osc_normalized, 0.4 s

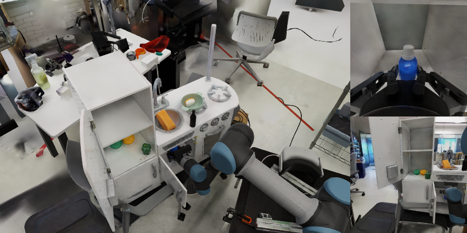R 754 -121 61, 74 -54 -40, -59 -81 0, 47. Camera 371 689 1312, 28 -62 -74, -91 -42 0

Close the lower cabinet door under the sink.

[0.000, 0.001, 0.003, 0.002, -0.005, 0.010, -0.99]
